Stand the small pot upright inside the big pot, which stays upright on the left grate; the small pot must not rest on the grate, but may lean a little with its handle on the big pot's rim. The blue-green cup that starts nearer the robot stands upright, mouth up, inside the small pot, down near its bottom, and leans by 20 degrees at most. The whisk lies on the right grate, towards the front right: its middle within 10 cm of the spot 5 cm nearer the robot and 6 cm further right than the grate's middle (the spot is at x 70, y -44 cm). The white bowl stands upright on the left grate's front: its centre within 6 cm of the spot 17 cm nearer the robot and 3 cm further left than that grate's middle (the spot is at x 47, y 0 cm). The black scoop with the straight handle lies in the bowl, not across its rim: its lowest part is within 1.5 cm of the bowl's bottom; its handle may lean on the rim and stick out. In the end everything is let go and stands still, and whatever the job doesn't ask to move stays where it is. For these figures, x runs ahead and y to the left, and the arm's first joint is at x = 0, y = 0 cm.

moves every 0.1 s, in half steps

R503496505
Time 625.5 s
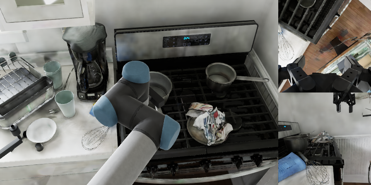C549 R501708378500600497562498422085

R515488521
R533476544502502500500
R555466570
R574458591504502501500
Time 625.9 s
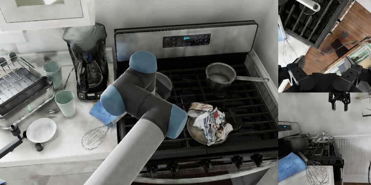C549 R506704384500600498562498421085

R593456613506502499500
R610458630506504499500
R627464647506504499500
R643476660506504499500
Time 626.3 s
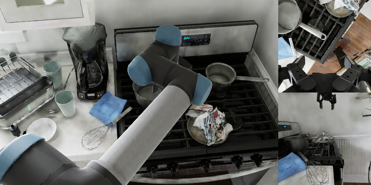C549 R524696406500600501560501420085

R657492666508504499500
R668510668508504499500
R675530667508504499500
R679550664508504499500
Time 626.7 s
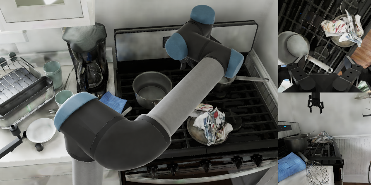C549 R557697441502600507558505419085

R679572656508504499500
R675590643506502499500
R665604627506502499500
R656614611506504499500
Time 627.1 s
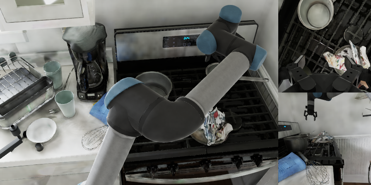C549 R588712466503599512557508418085

R644620595506504499500
R627620578506504499500
R609616561
R589606547504502499500
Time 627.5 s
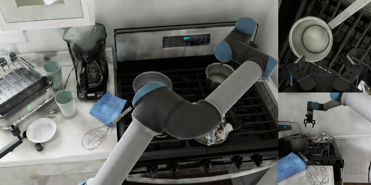C549 R610732480504599516555511417085

R571590534
R551570523502502500500
R533544512
R513526504
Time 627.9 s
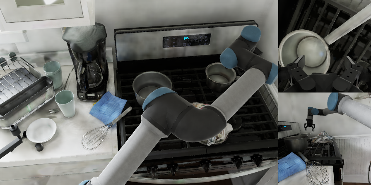C549 R619742484505598517554512417085

R504512499
R500508498
R500508498
R498508498
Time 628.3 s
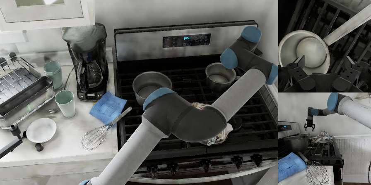C549 R619743484505598517554512417085

R498506498
hold
hold
hold
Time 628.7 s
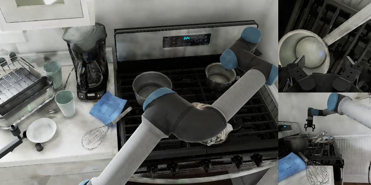C549 R619744484504598517554512417085

R497506493502500498478
R492514487502500498478
R490520484500500500463
R492520488500500500477
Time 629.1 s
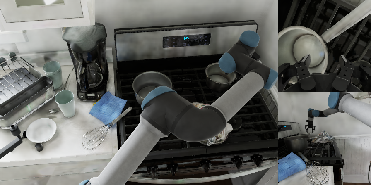C549 R618747483505598518554512417063

R495522495500500500482
R498528500500500500494
R501522504
R501526504
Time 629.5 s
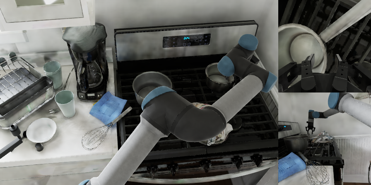C549 R618751482504598517554512417045

R499522504
R499522504
R498514502500500500460
R498510502500500500460
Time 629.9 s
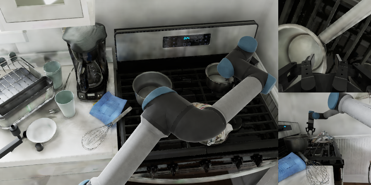C549 R618754482505598518554512417038

R496506501500500500460
R498500502500500500470
R498500502500500500484
R498502500500500500490
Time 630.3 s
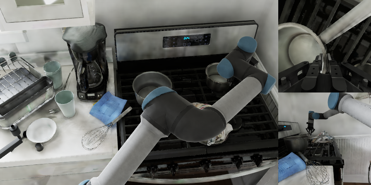C549 R618754483505598518554513417010

R498502500500500500490
R498502500500500500490
hold
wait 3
R496480499507500505490
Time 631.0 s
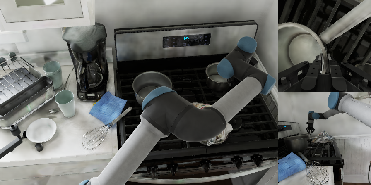C549 R618754483504598518554513417010

R494460499514500511490
R466430486516498511491
R439414476513496506491
R413406463508496501491
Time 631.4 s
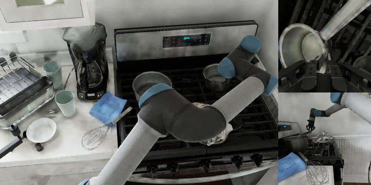C549 R611744480498597526554523419010

R407408462504494499491
R401412459503494496490
R399410461501494496490
R401414461503496496491
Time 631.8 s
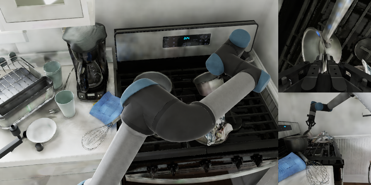C549 R594730472498596526557523421006

R401414461501496496493
R417430466503496496495
R433442475
R464466488
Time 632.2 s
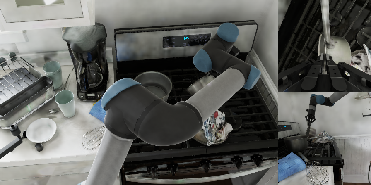C549 R580720466499596527559522422004

R483478495
R498490502
R498490502
R498490502
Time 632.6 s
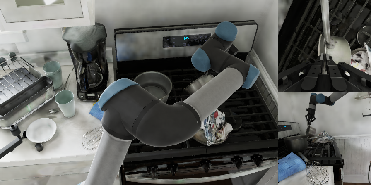C549 R579719466499596527559522422004

R498492500
R500496500
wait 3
R503500509500502500496
R504502515502506500496
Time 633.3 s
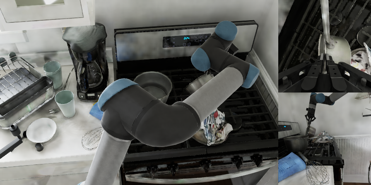C549 R579718467500596528558523422004

R505506519504508501496
R505510519504508501496
R505512519504508501496
R505514519504508501496
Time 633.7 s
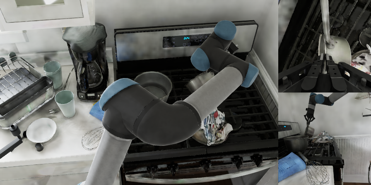C549 R580718470501595530555525420004

R507514519504510501496
R505516519504510503496
R505516521504510503496
R505514521504508503496
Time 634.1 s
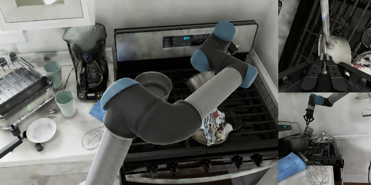C549 R581719473502594533549528418004

R507514521504508503496
R507512519504508503496
R507514519504508503496
R507512521504508501496
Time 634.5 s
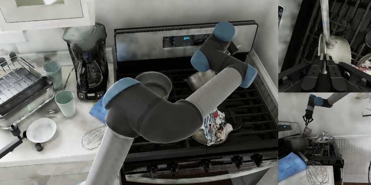C549 R582720477503593536545530416004

R507514521506508503496
R505512521506510503496
R505514521504510503496
R507514521504510501496
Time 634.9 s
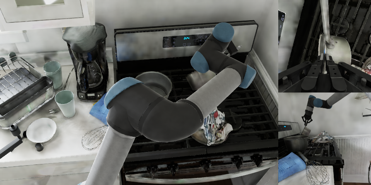C549 R583721480504592538540534415004

R509514522504508501496
R507512519506508503496
R507514519504508503496
R505514519504508503496
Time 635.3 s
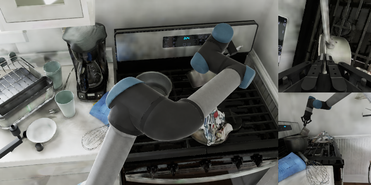C549 R584722483506591541535537414004

R507514521504508503496
R507514521506508503496
R507514521506508503496
R507514519504508503496
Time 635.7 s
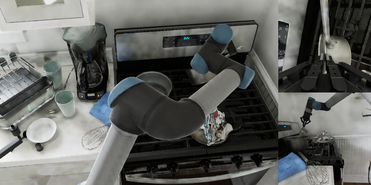C549 R585723487507590544530540413004

R505514519504508503496
R507514521504508503496
R505514521506508503496
R505516521503508505496
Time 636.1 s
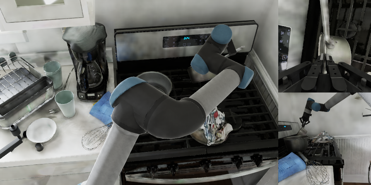C549 R586724490508588546525543413004

R504512513504506503496
R504512513502506502496
R504512513504506503496
R504512513502506502496
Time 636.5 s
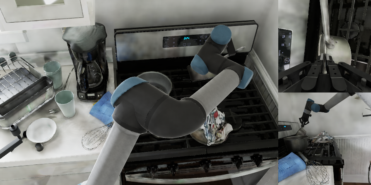C549 R586724492508588547522545413004

R504512513502504502496
R504510511502504502496
R504510513
R502510511502504502496
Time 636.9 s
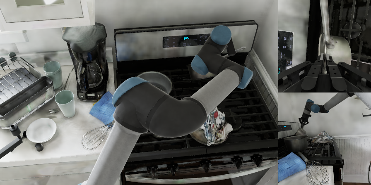C549 R587725494509587549519547414004

R503512509
R503512507502504502496
R503512509
R503510509502504500496
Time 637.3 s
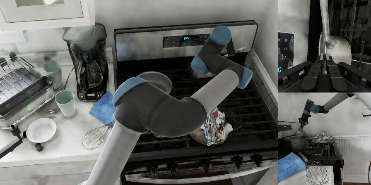C549 R587725495509586550517548414004

R503512507
R503512507502504500496
R501512504
R501510506
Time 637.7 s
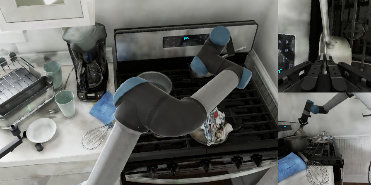C549 R588725496510586551516549414004

R501512504500500502496
R501512506500502502496
R501512506
R503510507502504502496
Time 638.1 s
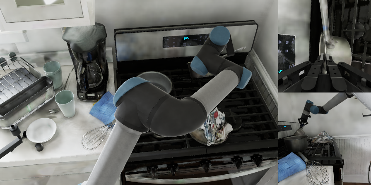C549 R588726497510586551514549414004

R503510507
R503510507
R503512505
R502512502
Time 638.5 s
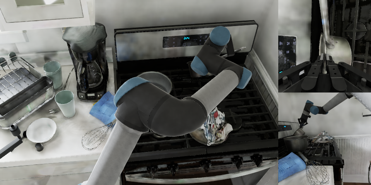C549 R588726498510585552514550415004

R502510500
R502510500
R502508500
R500504500
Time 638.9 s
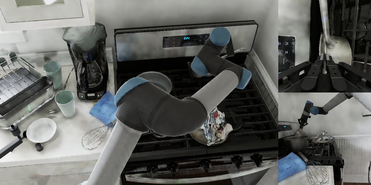C549 R588727498510585551513550414004

hold
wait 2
R501504492504502501496
R502506486506502501496
R501508480510502502496
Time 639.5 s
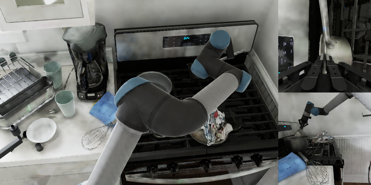C549 R588728497510585552512551415004

R504502478510500502496
R502500478510500500496
R504498478510500500496
R502498478510500500496
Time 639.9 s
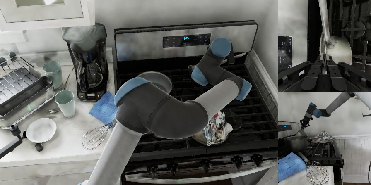C549 R588730494510582557512556418004

R504500476510500502497
R504502476508500501497
R504502476508502499497
R502502476508502499497
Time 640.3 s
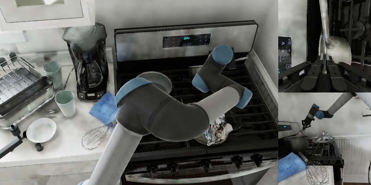C549 R589731490509578562512561421004

R502504476510500500497
R504504478510500502497
R504504478510500502497
R501504480508500501497
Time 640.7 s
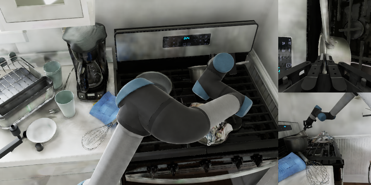C549 R589732487509574567511566426004

R501504480508500501497
R501504482508500501497
R501506482508500501497
R501506482508500501497
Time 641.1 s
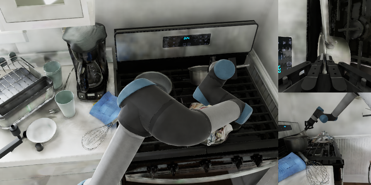C549 R589734484508570571511570429004

R501506480508500501497
R502508478510500502497
R502510478510500502496
R502512476508500501496
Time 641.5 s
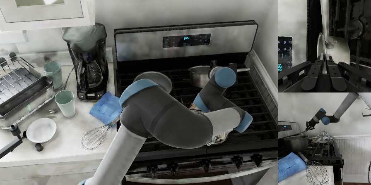C549 R590735481507566575510574434004

R502514476506502501496
R502516474504502501496
R502516476504500501496
R502518476
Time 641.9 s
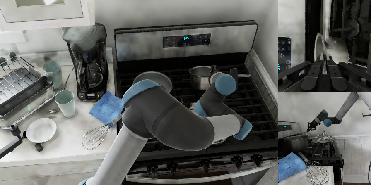C549 R590738477508564577510576436004

R502518476502500500496
R502520476
R502520476
R502520478
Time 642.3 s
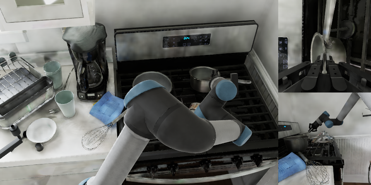C549 R591741473508563577510577436004

R502520478
R501518482
R501518482
R500516486502500500496
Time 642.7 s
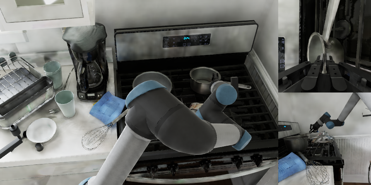C549 R591743471508563577510577437005

R500518486
R500518488
R500520486
R500520486
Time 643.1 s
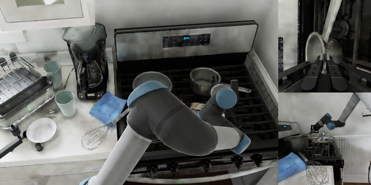C549 R591745469508562578510577438005

R500520486
R500516490498500502519
R501512494498500502519
R500508498498500500519
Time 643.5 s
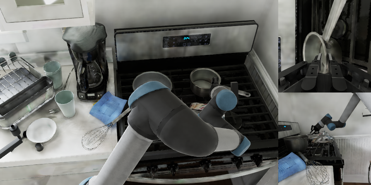C549 R591747468508562578510577437014

R500504498500500500510
R500504498
R498506498
R498506498
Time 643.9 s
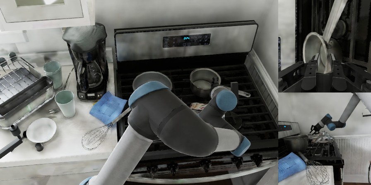C549 R591747468508562578510577437024

hold
hold
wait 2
R499484492494498499507
R499468484490498498507
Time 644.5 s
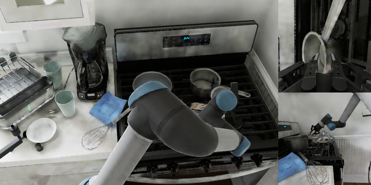C549 R591748467507563577510577436024

R500468488476494498509
R502478498466492496500
R501488506458488497505
R501486506458488497500
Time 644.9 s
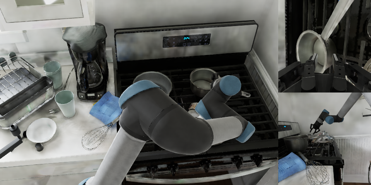C549 R591745466505577564513563423033

R501484508458488497506
R501482508458488497500
R499486508460486499506
R499490508459486501500
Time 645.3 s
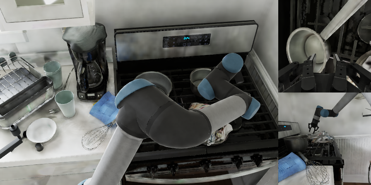C549 R591743466501592539521538410040

R498490510459486501505
R498492510459486503500
R499492508467488503500
R499496506473490504500
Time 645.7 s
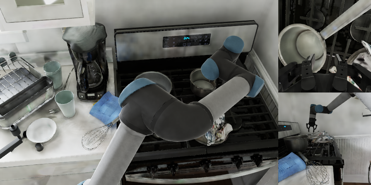C549 R592742468497598518527518406044

R499496504486494500500
R499496504494496501500
hold
R498496502
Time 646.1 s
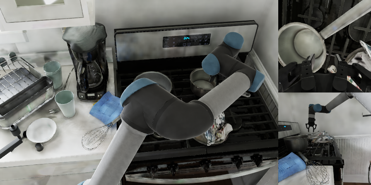C549 R591742468496599511530512405044

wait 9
R499508504
R499520504500502500500
R499530506500504500500
R499536504
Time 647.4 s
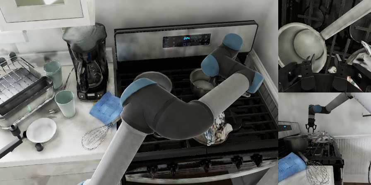C549 R591744469496599512529513405044

R499538506
R497540504498502500500
R497542504
R498544502
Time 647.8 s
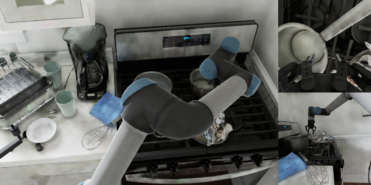C549 R591749470497599512528512405044

R498542502
R498538502
R498534502
R498530500
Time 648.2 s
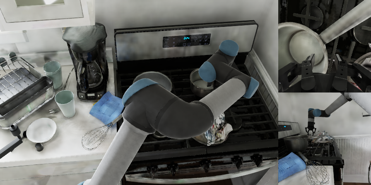C549 R591753470497599512528512405044

R498524500500502502460
R498518498500502502460
R498514498500502502460
R498512498498500502471
